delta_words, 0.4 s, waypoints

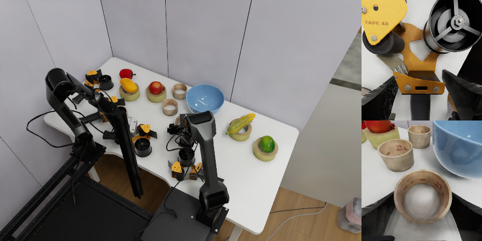R 22 1119 884, -3 56 83, 100 0 3, 97. L -251 1107 799, 24 97 0, -2 0 -100, 84. Camera 1144, 0 77 63, 100 -1 0

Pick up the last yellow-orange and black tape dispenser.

R right 1 up 47 away 4 tipaway 1 open 1 L left 7 up 45 away 3 tipnear 1 ccw 1 open 1
